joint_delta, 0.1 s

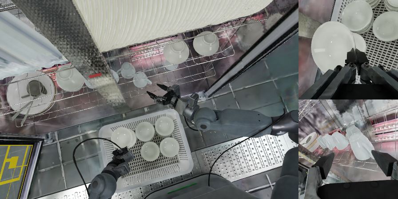R joints -16 42 -55 106 88 13 22, 552 -10 357, 77 54 -33, 37 -81 -45, 78. L joints 91 -35 -24 -124 15 28 42, 324 212 234, 41 -34 -85, -91 -23 -34, 3. Camera 296 95 1318, 21 -7 -98, -32 -95 0

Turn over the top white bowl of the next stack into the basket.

R518522481496442479565499 L426509581487561580539497
